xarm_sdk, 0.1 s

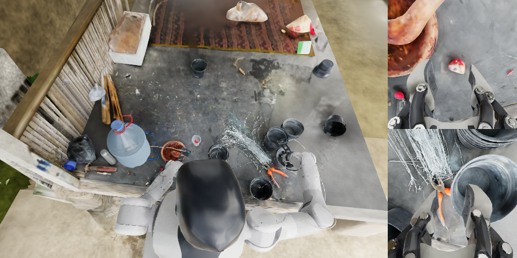R 471 -530 176, 44 12 -89, 37 -93 6, 35. L 384 109 70, 42 -14 -90, -37 -93 -2, 48. Camera -42 29 1415, 47 2 -88, 9 -100 2
right.set_servo_cartesian([471.2, -529.7, 175.8, 176.3, -26.7, 23.4])
right.set_gripper_position(233)
left.set_servo_cartesian([383.5, 109.4, 70.2, -178.5, -26.0, -22.2])
left.set_gripper_position(324)

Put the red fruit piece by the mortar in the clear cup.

right.set_servo_cartesian([471.3, -529.7, 175.8, 176.3, -26.7, 23.4])
right.set_gripper_position(226)
left.set_servo_cartesian([371.4, 109.6, 62.9, -178.8, -23.0, -22.2])
left.set_gripper_position(288)
